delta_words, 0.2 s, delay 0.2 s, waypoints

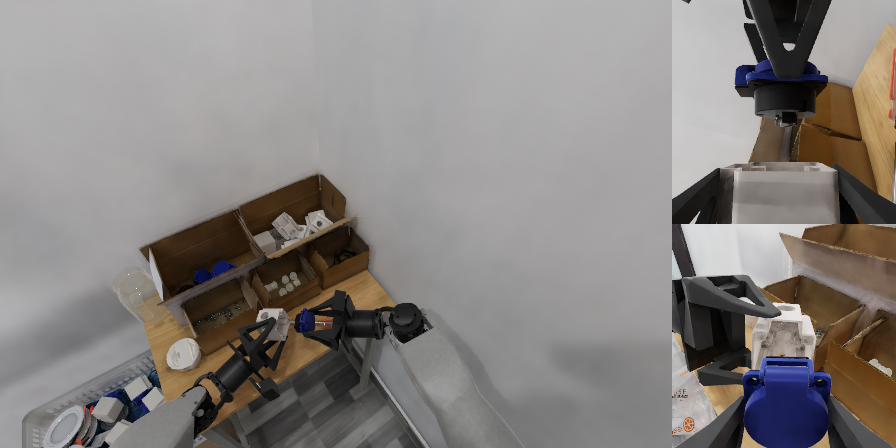R -59 692 324, -96 25 13, 13 -1 99, 49. L -135 706 313, 68 -10 73, 24 97 -9, 64. Base. Camera 836, 0 75 67, 100 0 0

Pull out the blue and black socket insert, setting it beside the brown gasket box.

R left 15 down 5 near 10 ccw 5 tipleft 14 close 13 L left 35 down 10 near 15 tipnear 16 cw 2 tipleft 4 close 40 B499500500
